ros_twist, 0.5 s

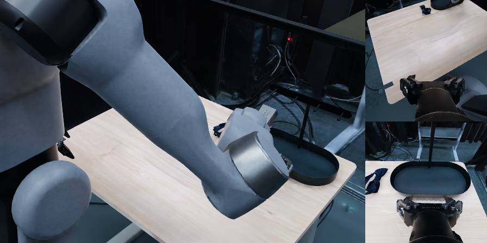R 624 -216 16, 62 -1 -79, -1 -100 0, 102. L 235 213 89, 43 -23 -87, -48 -88 -1, 101. Camera -242 -625 787, 62 55 -56, 66 -75 0

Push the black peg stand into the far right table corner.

right_twist: {linear: {x: 0.001, y: -0.001, z: 0.005}, angular: {x: 0.00, y: 0.00, z: 0.00}}
right_gripper: {position: 0.102}
left_twist: {linear: {x: 0.000, y: 0.000, z: 0.000}, angular: {x: 0.00, y: 0.00, z: 0.00}}
left_gripper: {position: 0.102}
